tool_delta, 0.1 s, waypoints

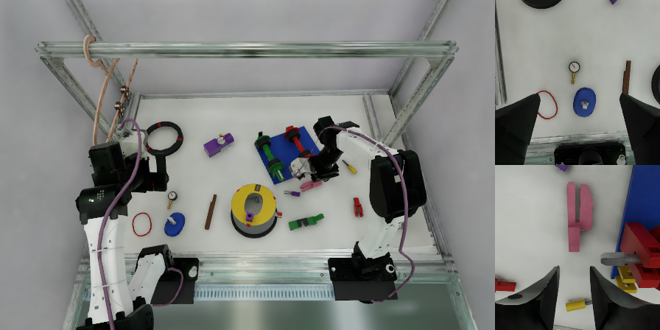R 229 905 479, -23 97 -8, -36 0 93, 35. L -300 698 381, 5 67 74, 100 0 -7, 89. Camera 969, -3 86 51, 100 4 0

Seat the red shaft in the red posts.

R503500499500502498501 L500500500500500499501
